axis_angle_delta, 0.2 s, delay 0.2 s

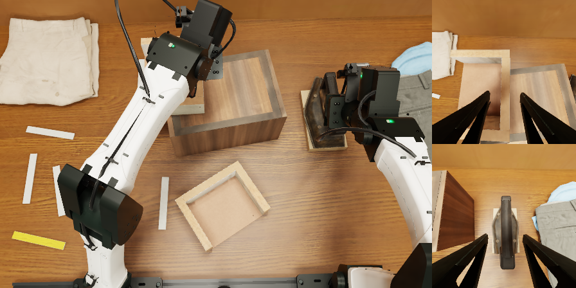R 393 -259 167, 63 0 -78, 1 -100 1, 59. L 465 60 235, 56 2 -83, 3 -100 -1, 50. Camera 27 23 907, 35 0 -94, -2 -100 -1

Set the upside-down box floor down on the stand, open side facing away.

right position: 0.0 0.0 0.0; gripper: 5.8
left position: 0.5 0.0 -1.9; rotation: -0.71 -0.65 0.27 1.9; gripper: 5.0
